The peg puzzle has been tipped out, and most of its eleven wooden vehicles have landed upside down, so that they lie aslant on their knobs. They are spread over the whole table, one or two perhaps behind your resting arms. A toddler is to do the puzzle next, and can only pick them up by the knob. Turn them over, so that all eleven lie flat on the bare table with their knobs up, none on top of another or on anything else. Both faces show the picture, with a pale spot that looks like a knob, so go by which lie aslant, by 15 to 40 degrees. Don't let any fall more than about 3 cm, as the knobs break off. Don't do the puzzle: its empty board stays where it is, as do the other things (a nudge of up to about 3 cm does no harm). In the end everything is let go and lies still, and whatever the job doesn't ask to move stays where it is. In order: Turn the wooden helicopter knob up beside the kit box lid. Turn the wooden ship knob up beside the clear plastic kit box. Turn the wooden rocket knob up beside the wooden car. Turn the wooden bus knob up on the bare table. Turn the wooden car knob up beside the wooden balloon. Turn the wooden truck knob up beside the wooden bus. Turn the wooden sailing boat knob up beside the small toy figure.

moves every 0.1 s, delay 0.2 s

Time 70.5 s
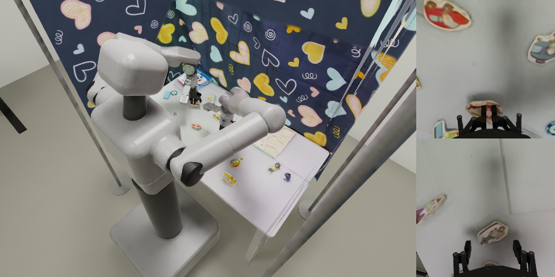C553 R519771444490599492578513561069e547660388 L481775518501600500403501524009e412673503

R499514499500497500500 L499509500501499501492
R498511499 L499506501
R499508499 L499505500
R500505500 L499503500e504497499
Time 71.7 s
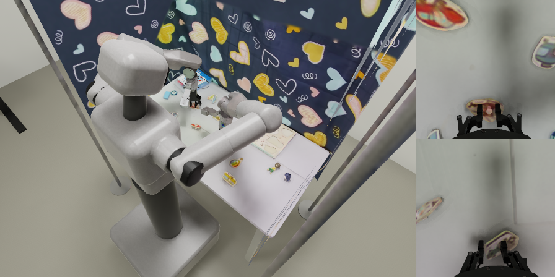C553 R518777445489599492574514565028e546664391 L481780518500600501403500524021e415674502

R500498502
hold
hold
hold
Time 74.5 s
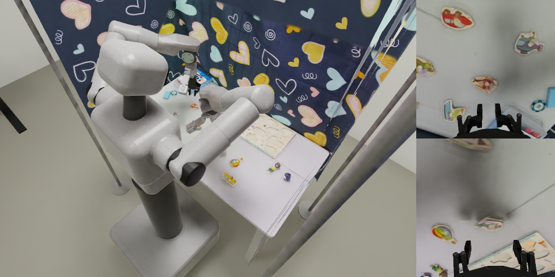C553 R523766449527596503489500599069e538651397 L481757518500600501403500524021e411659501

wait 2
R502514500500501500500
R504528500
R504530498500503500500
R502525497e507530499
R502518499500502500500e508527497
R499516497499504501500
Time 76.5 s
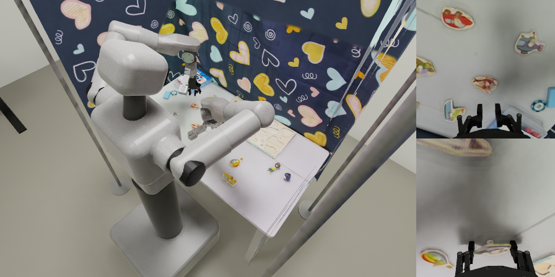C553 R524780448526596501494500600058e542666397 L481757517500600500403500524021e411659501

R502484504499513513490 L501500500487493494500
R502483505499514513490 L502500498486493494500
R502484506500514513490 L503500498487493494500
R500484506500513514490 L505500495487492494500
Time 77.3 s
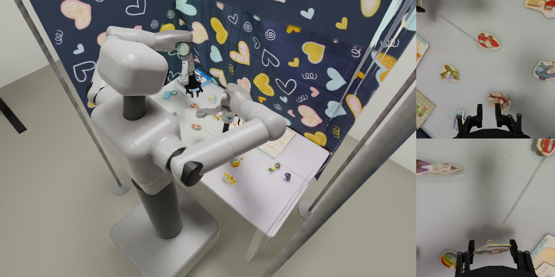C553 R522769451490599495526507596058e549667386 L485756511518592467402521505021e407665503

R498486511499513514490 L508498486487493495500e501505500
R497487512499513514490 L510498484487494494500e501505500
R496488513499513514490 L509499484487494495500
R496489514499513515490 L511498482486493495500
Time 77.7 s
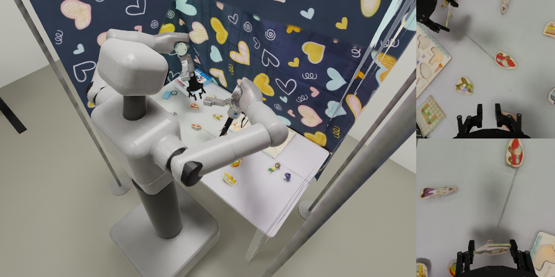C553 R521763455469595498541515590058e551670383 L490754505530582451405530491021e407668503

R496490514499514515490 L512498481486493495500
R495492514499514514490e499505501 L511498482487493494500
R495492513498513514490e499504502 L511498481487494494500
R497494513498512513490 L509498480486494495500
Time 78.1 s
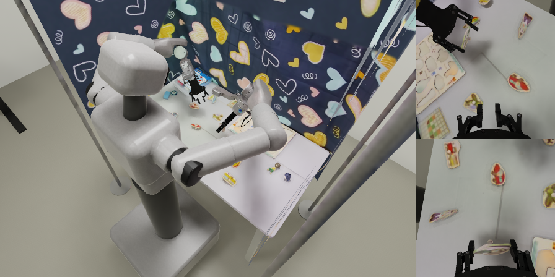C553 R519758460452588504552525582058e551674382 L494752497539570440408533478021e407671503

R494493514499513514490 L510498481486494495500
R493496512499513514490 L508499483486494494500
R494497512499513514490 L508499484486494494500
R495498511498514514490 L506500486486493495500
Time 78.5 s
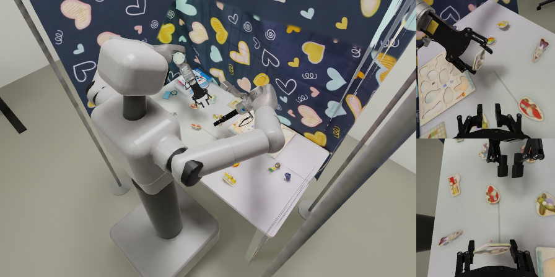C553 R516755465437576512560538571058e550677383 L499750490550554432414535464021e406676503

R495499509498513513490 L506500488487494495500
R498500504499508508490 L502502493491496497500
R498500503499507508490 L502503495492496497500
R497498505499509510490 L504500496491496496500
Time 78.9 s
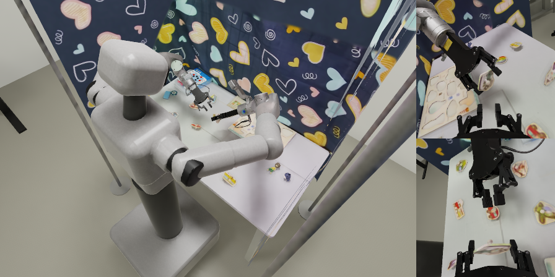C553 R513753470426563525563552558058e550683380 L503749483560534428421533449021e405683503

R498501504499508509490 L503502495492496497500
R497501503499509510490 L503502495490496497500
R496500505499512513490 L504500495487494495500
R497501501499508509490 L501504496492496497500e495519496
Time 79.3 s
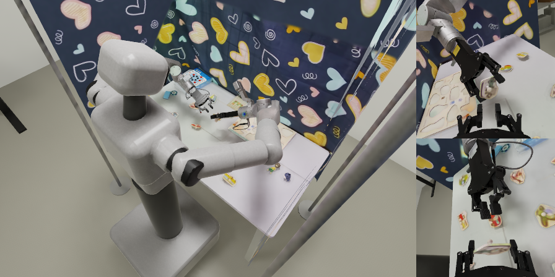C553 R512752472422553533562560550058e551688378 L505748481566522428426531441021e404687502

R497503500499506507490e500505494 L500504497494497498500e495517496
R497499503499506507490e500505494 L502500500493496497500
R499502500499504504490 L500503500495498499500
L499503499
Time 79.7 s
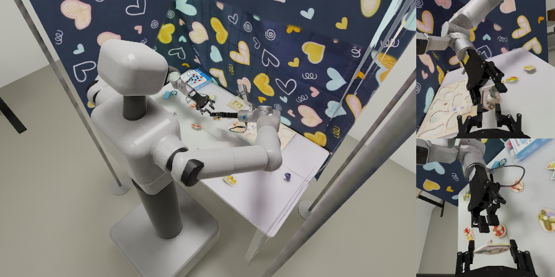C553 R511751474420543542559568542058e551691375 L506748479571509430431527433021e404693501

hold
hold
hold
hold
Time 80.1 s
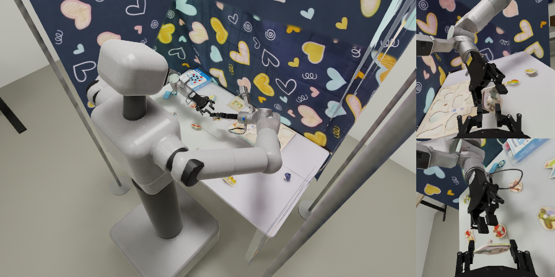C553 R511752474420541544558570541058e551693373 L506748479572507431431525432021e404695500

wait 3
L504501495
L507501491
L506499490
L505499491
L506499493
L507499492
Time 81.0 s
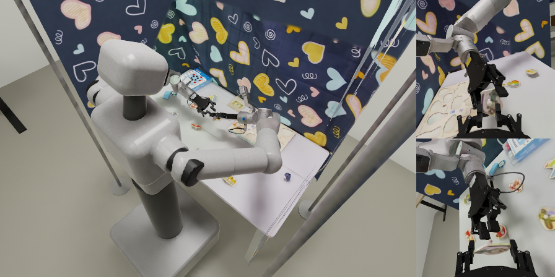C553 R511752474420541544558570541058e551693373 L508749477572507431432525431021e404695500

L505499494e499506498
L505500494e499507498
L505499494
L504500495
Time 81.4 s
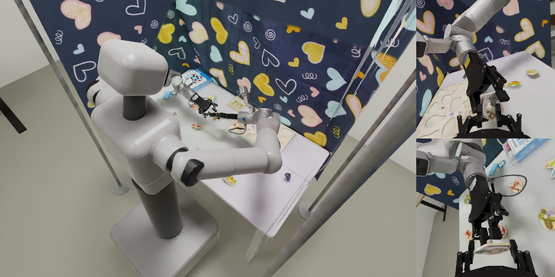C553 R511752474420541544558570541058e551693373 L510749475572508431431525432021e405696500

L503499495
L502499496
L502499497500500499478
L501499498500501499478
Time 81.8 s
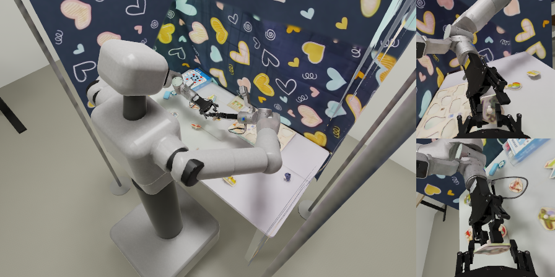C553 R511752474420541544558570541058e551693373 L511749474572507431432525432021e405697500

L501499498500501500488
L501499499500500500492
L501499499500500500492
L501499499500500500492
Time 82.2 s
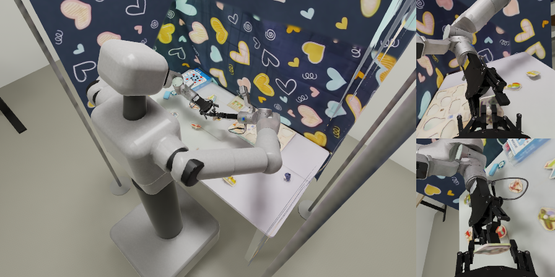C553 R511752474420541544559570541058e551693373 L511749473571507430431525432009e405697500

hold
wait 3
R499500500500500500514
R499500500500500500512
R499500500500500500511
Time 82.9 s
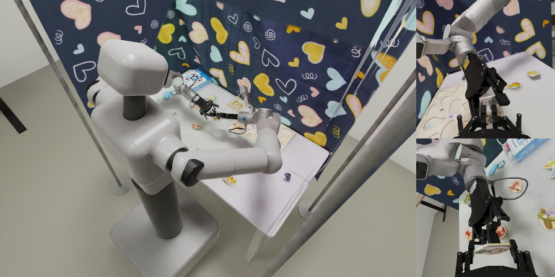C553 R511752474420541544559570541058e551693373 L511749473572508431431525432009e405697500

hold
hold
hold
hold
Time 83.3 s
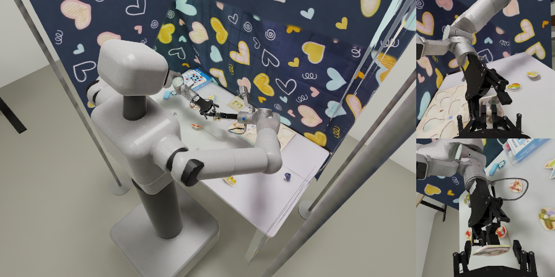C553 R511752474420541544559570541069e551693373 L512749473571507430431525432009e405697500

R505500496 L497500504
R509501492 L494500506
R510502490497501499500 L492500508503500503492
R509502490495502498500 L492501510507500507492
R506500488492503497500 L491500512511500511492
R505500486490503497500 L490500514513500513492
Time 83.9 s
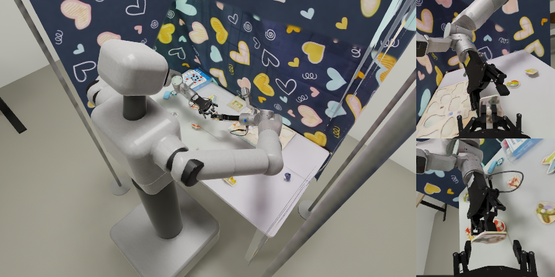C553 R513752471421542544559571538069e552692371 L510749475571512431430525433009e404695500

R500500481490503497460 L487500519514500514492
R498501479490504496460 L485501522515500514492
R493501474490503496469 L481503527514500513492e484483501
R489500473491503497488 L479505529513500513492e486487500
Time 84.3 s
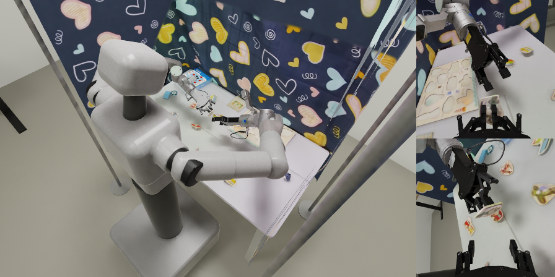C553 R513754465425552541564573525048e554689366 L505751481566538435425523437009e399685502

R492499482494502498500 L487502520508499508492
R491501482495502498500 L487502519508500507492
R488503478493503498500 L480507524509500510492
R486503476493502499500 L481507527509499509492
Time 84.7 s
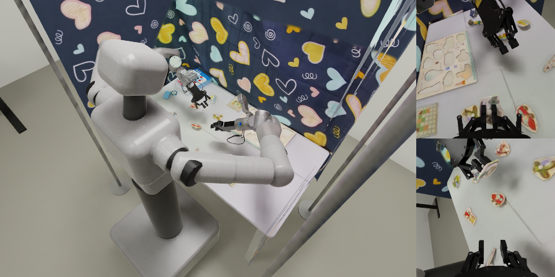C553 R510754457428559537567573515027e555687359 L500753490560556442423521440009e395680502

R486503478494502498500 L481507527509500509492
R485504478493502498500 L477509528509500510492
R483503476493502498500 L477509531509499510492
R483504477493502498500 L476510530510499510492
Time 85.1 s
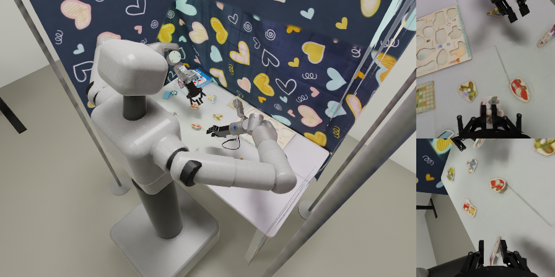C553 R504756448432565534570572504027e556687352 L491757500550572451419518444009e394676503

R483505477493502498500 L476510530510500510492
R484506478493502498500 L476509528509500510492e497499499
R484506479493503498500 L476511528510499510492e498499500
R484506481492503498500 L477512526510499510492
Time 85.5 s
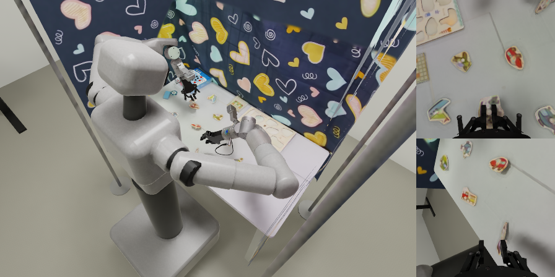C553 R497758439434570529572570494027e556685347 L482761512538584462417514446009e393674502

R487504485493502498500e502492500 L479510522509499510492
R491504488494502497500 L483509518508500510492
R493504491494502497500 L485509514508500509492
R492504492495501498500 L487508512508500508492
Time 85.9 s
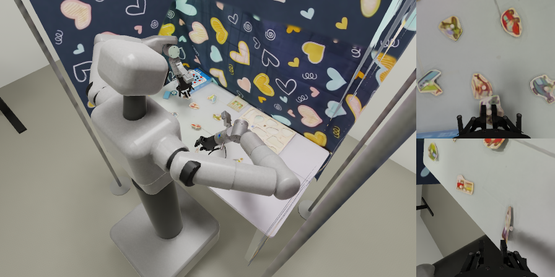C553 R491760432437574524573567483027e556684346 L474765522526593475416510447009e393673502

R495503495497501499500 L491505507505500506492
R496503496496501498500 L494505505506501506492
R498503497495502498500 L493506505507501508492
R497502498496501498500 L495506502506501507492
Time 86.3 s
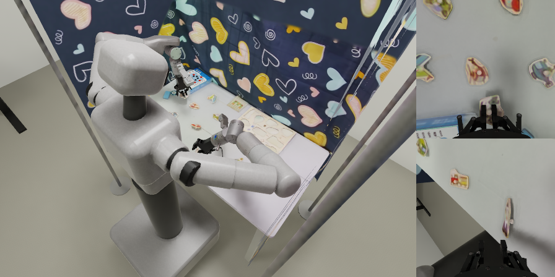C553 R489762428440577520574563477027e556683347 L469768527517597485415506448009e395671503

R498503498496501498500 L496505502505500506492
R498502499497501499500 L496504502504500505492
R499503500497501499500 L497505501504501505492e511492500
R500504500496502498500 L496507501506501507492e513492500
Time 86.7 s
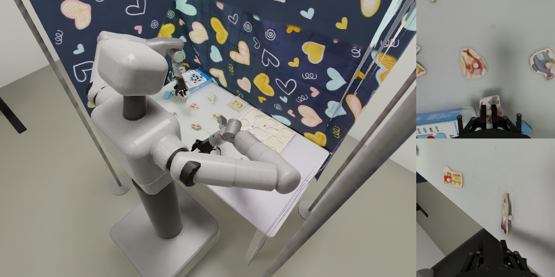C553 R488763427442580516575560472027e557682350 L467770529508599493415503448009e398670503

R500504500496502498500 L497506501506500506492
R501502500 L499503499502500503492
hold
R501499501
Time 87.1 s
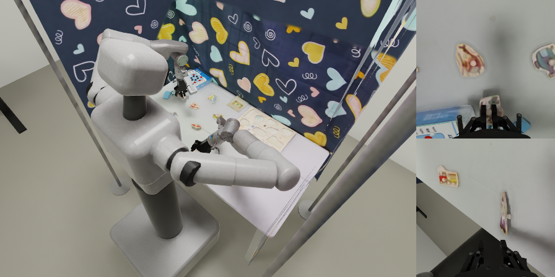C553 R487764427443581513575558468027e557682352 L466772530501600500414501448009e402668503

hold
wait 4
R502508500500500500500 L499507498
R505517499 L499514496
R502521497 L498515496501500499492
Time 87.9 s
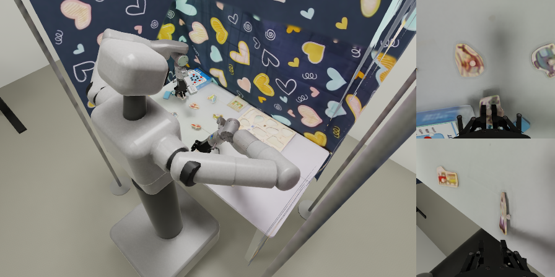C553 R487765427443581514575558468027e557682352 L466773530500600500414500448009e402669503

R498521497 L498513497
R493518498 L498509498
R490516499 L498508499
R489512500 L499505500
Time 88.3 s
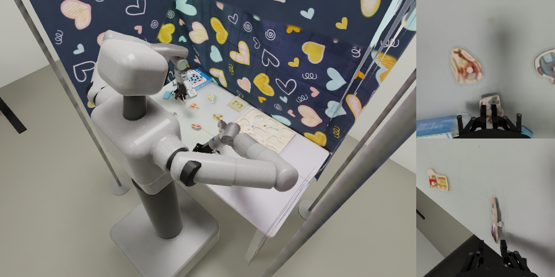C553 R488771427444581514575558468027e556685352 L466777529501600501414501448009e402670503

R491511500e496514501 L500504500
R494508500e496513498 L500502501
R494506499 L500502501
R496504499500500500473 L500501501500500500514
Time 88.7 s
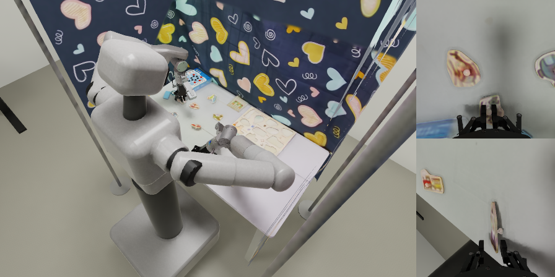C553 R485776428444581514575558468027e555689354 L465779528501600500414501448009e403671503

R499502499500500500473 L500501501500500500514
R499500499500500500484 L500500501501500500512
L500500500
hold
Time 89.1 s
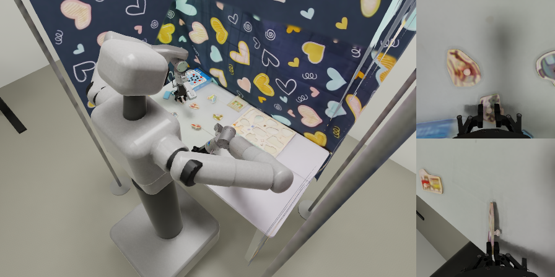C553 R484777428443581514575558468003e555691354 L465780529501600501414501448020e403671503

hold
hold
R500498499 L500490501
R500496499 L500480500
R500493500 L501470501
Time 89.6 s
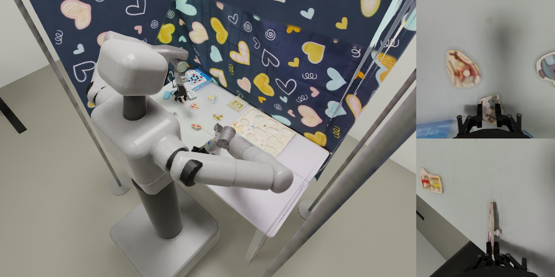C553 R484777427443581514575558468003e555691354 L465779528501600501414501449021e402671503

R501492501 L501468501
R502493502 L501472501
R502493502 L501478501
R501493501 L501482501
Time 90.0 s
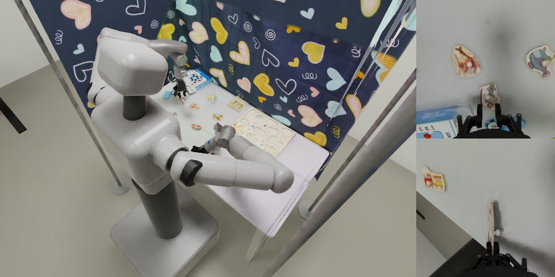C553 R484776427443581514575558467003e555690354 L465770528500600501414501448021e400667503

R501494501e499502496 L501484501
R501495501e499504495 L501486500
R499496500 L501489500
R499498499 L500492500
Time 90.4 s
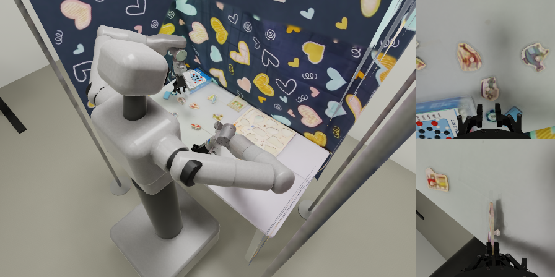C553 R485773428444582514575557468003e555690353 L465763528501600501414501449021e398664502

R500497499 L500492500
R500496499 L500492500
R500496500 L501491500
R501496501 L500493500e500492499
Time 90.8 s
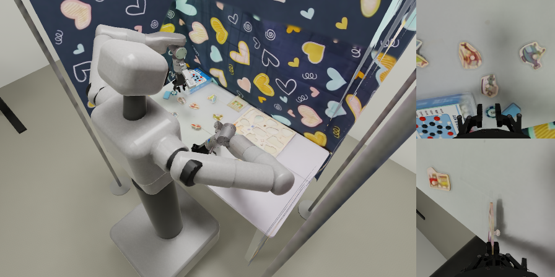C553 R484772427443581514575558467003e555690352 L465759528501600501414501449021e397662502

R501497501 L500496500e501493499
R501498501
L501499498
L502499498
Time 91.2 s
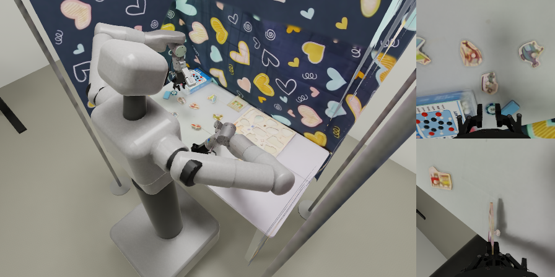C553 R484771427443581514575558467003e555690352 L465757529501600501415501448021e397661502

hold
hold
hold
hold
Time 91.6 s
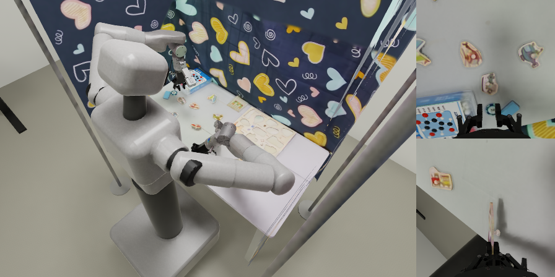C553 R484771427443581514575558468003e555690352 L465757528501600501414501448021e397661502

R500497500502495498497 L500500500497499500500
R500495500503491496497 L501500499494497500500
R500492502505487495497 L501500498492495500500
R500491502507483494497 L502499497491494501500
R501490504507482493497 L503499495490493501500
R501489505507482493497 L505499494490493501500
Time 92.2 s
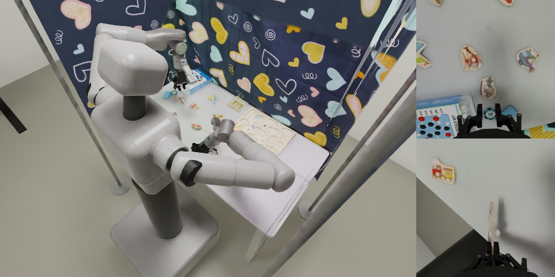C553 R485770427446584511581555478003e555689354 L466757527501600494416498445021e398661502

R502489506507482493497 L506499491490493501500
R502489506507483493497 L508498489490494500500e514499500
R503489508507483493497 L510498486490494500500e515497500
R503488509507482493497e501481519 L509497486491494502500
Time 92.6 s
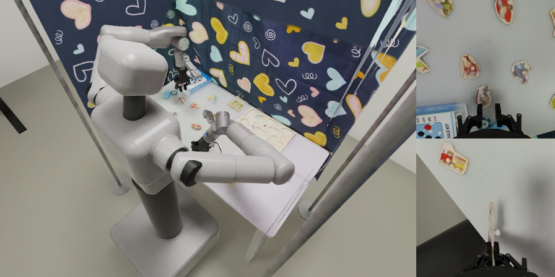C553 R486766428454589505589546508003e555686360 L469756523502597477423487438021e403663502

R505489511507482493497e501477521 L511496482490493502500
R509489511507482492497 L512497479490493501500
R509489512507482492497 L514496477490494500500
R508489513507483493497 L514495475490494501500
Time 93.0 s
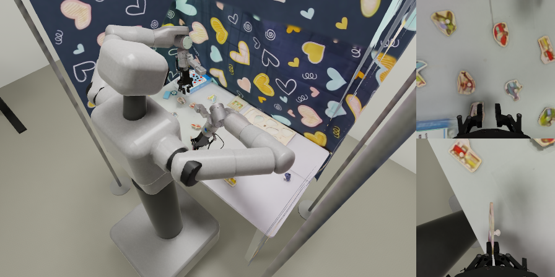C553 R488762431460592504588536532003e556681365 L472754517503594466428478434021e408663502

R508490515506483493497e497471520 L514495474490494502500
R509491515506483493497e496460522 L513495474490494501500
R513490517507482491497 L513495474491494501500
R513490517507482491497 L513495471490493501500
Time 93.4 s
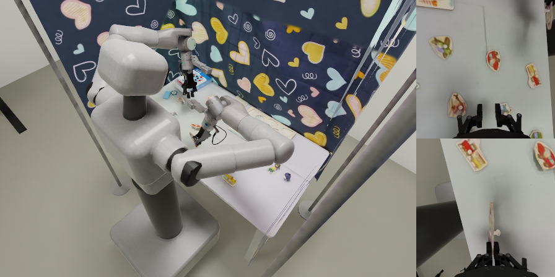C553 R492758436470595504578523558003e555674372 L480751505507587451435467432021e412663502

R512491517507482492497 L513494468489494501500
R511492517507483492497e488462516 L512495470489494501500
R511492517507483492497e487464515 L512496471490494501500
R513492517507482491497 L511496471490494501500
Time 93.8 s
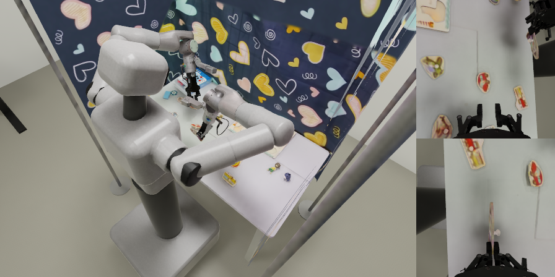C553 R496754442478597506564510576003e553663378 L484749496511580441441458431021e413663502

R512493516507482491497 L509496472489494501500
R510494515506482492497 L507496474489494500500
R508494514506483492497 L506497477490494500500
R508495514506483492497 L505497478490493501500
